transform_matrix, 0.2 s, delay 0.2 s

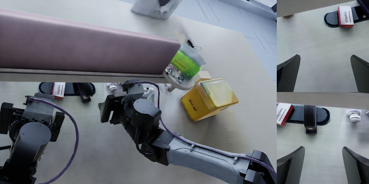R 437 -131 109, 91 7 -40, 8 -100 1, 64. L 422 105 94, 92 -26 -30, -27 -96 0, 87. Camera 150 195 700, 41 -56 -72, -29 -83 48
right matrix: 0.403 0.085 0.911 0.437 0.044 -0.996 0.073 -0.131 0.914 0.010 -0.405 0.109; gripper: 0.064
left matrix: 0.291 -0.268 0.918 0.422 -0.082 -0.963 -0.256 0.105 0.953 -0.001 -0.302 0.094; gripper: 0.087

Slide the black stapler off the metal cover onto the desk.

right matrix: 0.262 0.076 0.962 0.462 0.018 -0.997 0.074 -0.108 0.965 -0.002 -0.262 0.107; gripper: 0.058
left matrix: 0.155 -0.265 0.952 0.437 -0.041 -0.964 -0.262 0.093 0.987 0.002 -0.160 0.110
